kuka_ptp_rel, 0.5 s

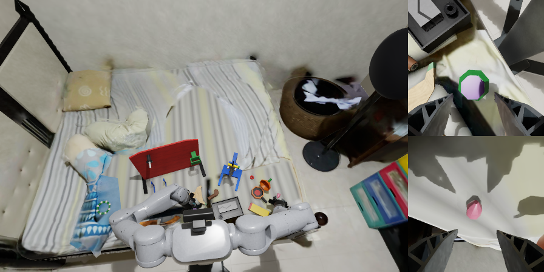R joints -55 -19 -27 -74 -55 40 3, 273 -552 60, 67 -33 -67, 48 88 4, 41. L joints 54 -46 -15 -106 16 25 -65, 243 54 140, -15 -28 -95, -87 49 -1, 44. Camera -106 -20 1524, 55 -4 -84, -10 -99 -2

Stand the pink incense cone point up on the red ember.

R: PTP_REL {A1 -2.22, A2 -2.93, A3 -0.48, A4 4.22, A5 0.14, A6 2.86, A7 -0.57}
R: GRIP(42.3)
L: GRIP(44.5)
